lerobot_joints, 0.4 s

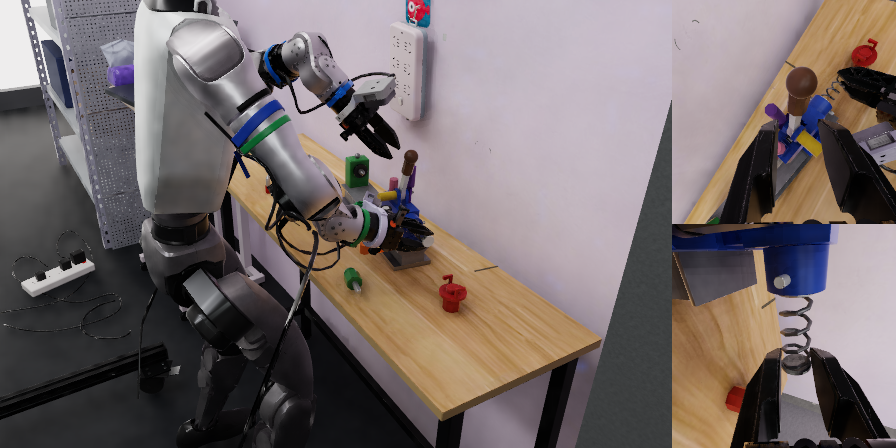R joints -35 -31 78 8 4 54 -40, 326 -108 84, 93 1 -38, 38 -3 93, 21. L joints -48 26 -35 -22 -62 74 29, 307 -2 204, 60 -42 -68, -71 -67 -22, 28. Camera -87 -875 585, 28 83 -48, 95 -32 0
{"right_j1.pos": -35.1, "right_j2.pos": -31.4, "right_j3.pos": 78.4, "right_j4.pos": 7.8, "right_j5.pos": 4.0, "right_j6.pos": 54.5, "right_j7.pos": -39.9, "right_grip.pos": 26, "left_j1.pos": -48.4, "left_j2.pos": 26.3, "left_j3.pos": -34.9, "left_j4.pos": -22.4, "left_j5.pos": -61.5, "left_j6.pos": 74.2, "left_j7.pos": 28.8, "left_grip.pos": 35}

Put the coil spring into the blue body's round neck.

{"right_j1.pos": -35.7, "right_j2.pos": -28.6, "right_j3.pos": 78.4, "right_j4.pos": 8.7, "right_j5.pos": 3.9, "right_j6.pos": 56.5, "right_j7.pos": -40.0, "right_grip.pos": 23, "left_j1.pos": -48.4, "left_j2.pos": 26.3, "left_j3.pos": -34.9, "left_j4.pos": -22.4, "left_j5.pos": -61.5, "left_j6.pos": 74.2, "left_j7.pos": 28.8, "left_grip.pos": 35}
